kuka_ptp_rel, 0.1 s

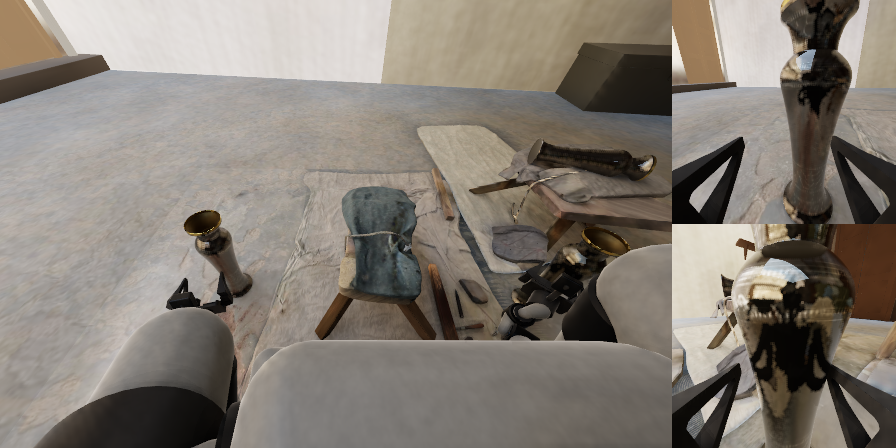R joints 5 13 33 -50 17 -50 3, 424 -572 164, 67 -71 19, -73 -69 0, 89. L joints 37 14 25 -95 24 -39 -19, 402 414 169, 96 22 18, 23 -97 0, 90. Torso joints 19. Base. Camera 64 60 731, 70 0 -71, 0 -100 1

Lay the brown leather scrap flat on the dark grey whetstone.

R: PTP_REL {A1 3.07, A2 -3.35, A3 2.69, A4 -4.65, A5 -1.56, A6 1.10, A7 -1.32}
R: GRIP(89.9)
L: GRIP(89.8)
